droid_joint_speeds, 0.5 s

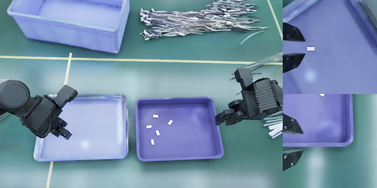R joints -81 -68 97 -85 -131 63 -32, 394 -364 99, 0 13 -99, 1 -99 -13, 36. L joints -75 52 -93 -95 118 68 41, 371 247 56, 0 0 -100, -50 -87 0, 28. Camera 160 -8 872, 42 -5 -91, -3 -100 4

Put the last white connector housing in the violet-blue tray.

[0.00, 0.00, 0.00, 0.00, 0.00, 0.00, 0.00, 0.67, 0.08, -0.14, -0.03, 0.17, -0.19, -0.07, -0.15, 0.75]
